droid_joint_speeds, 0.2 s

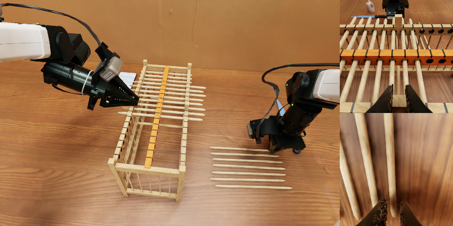R joints -12 115 73 -48 1 -103, 347 -329 22, 1 -1 -100, 100 1 1, 14. L joints -3 110 83 -62 66 89, 351 80 187, -4 -91 -41, -100 4 0, 12. Camera 23 -31 523, 66 3 -75, 7 -100 2

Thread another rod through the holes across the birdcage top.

[-0.01, 0.05, -0.01, 0.03, 0.01, 0.00, 0.86, 0.00, 0.00, 0.00, 0.00, 0.00, 0.00, 1.00]
